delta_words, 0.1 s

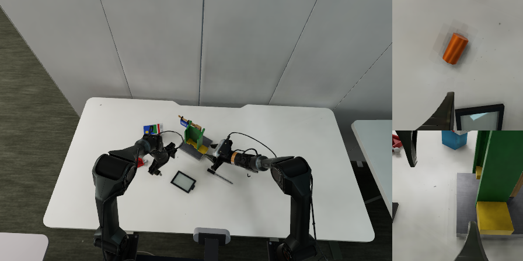R 90 970 490, -73 48 48, 54 -2 84, 50. L -115 986 427, 14 99 1, 56 -9 82, 92. Camera 1042, 2 85 53, 100 -3 0

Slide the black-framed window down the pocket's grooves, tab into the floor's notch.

R right 0 close 1 L right 17 up 11 near 18 tipnear 5 ccw 2 tipright 3 open 1
